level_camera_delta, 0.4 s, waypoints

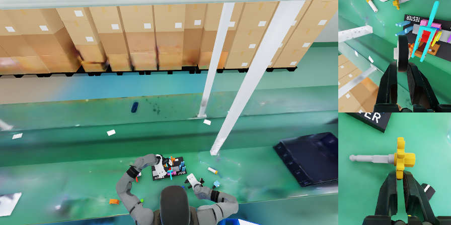R 173 1108 306, -4 75 66, 82 -35 45, 7. L -22 870 347, 54 80 26, -78 60 -18, 12. Camera 1129, -1 75 66, 100 1 0

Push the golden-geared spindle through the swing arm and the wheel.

R499506500501499500493 L500500500500500500488
